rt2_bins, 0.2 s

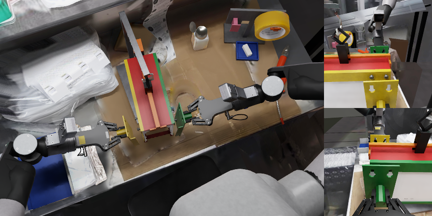R 302 -105 153, 24 93 -29, 96 -26 -4, 17. L 357 85 148, -25 -92 -29, -97 25 4, 17. Camera 135 75 1077, 24 -13 -96, -49 -87 0

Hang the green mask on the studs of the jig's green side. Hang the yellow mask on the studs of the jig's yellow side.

0 128 128 128 128 128 128 255 127 124 127 128 128 128 255
